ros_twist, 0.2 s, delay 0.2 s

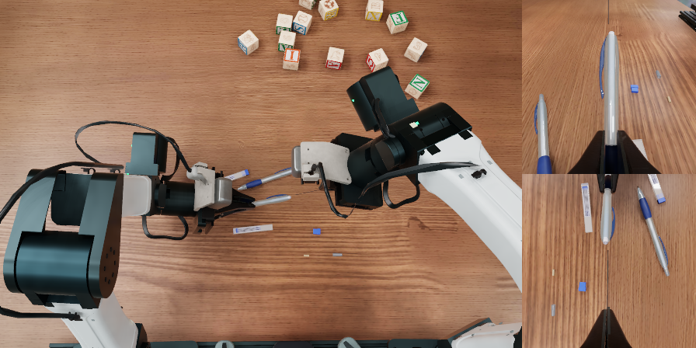R 258 -54 145, -1 44 -90, 100 0 -2, 0. L 256 70 62, -1 -97 -25, -100 0 2, 10. Camera 30 54 898, 32 -1 -95, -1 -100 0

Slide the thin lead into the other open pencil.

right_twist: {linear: {x: 0.001, y: 0.009, z: -0.004}, angular: {x: 0.00, y: 0.00, z: 0.00}}
right_gripper: {position: 0.000}
left_twist: {linear: {x: 0.000, y: 0.000, z: 0.000}, angular: {x: 0.00, y: 0.00, z: 0.00}}
left_gripper: {position: 0.007}
